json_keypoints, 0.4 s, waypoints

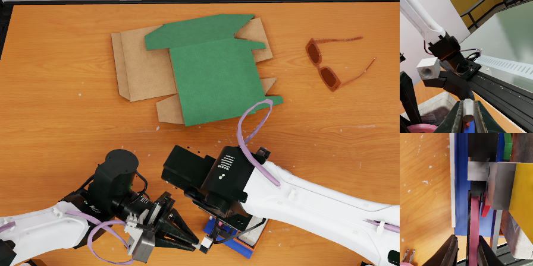R 157 -42 110, 9 -3 -100, -51 -86 -2, 17. L 89 23 126, -48 -87 -10, -71 46 -53, 10. Camera -7 -6 850, 40 2 -92, 0 -100 -2
{"right": {"points": [146.4, -38.1, 229.5, 166.2, -25.5, 110.3, 147.0, -57.6, 109.6]}, "left": {"points": [146.6, 127.8, 138.1, 78.0, 30.2, 118.2, 99.2, 16.6, 134.1]}}

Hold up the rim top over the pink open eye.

{"right": {"points": [146.6, -44.2, 275.0, 165.6, -32.9, 155.6, 146.3, -65.1, 155.4]}, "left": {"points": [147.8, 127.7, 137.5, 82.5, 28.2, 117.1, 102.4, 16.0, 131.5]}}
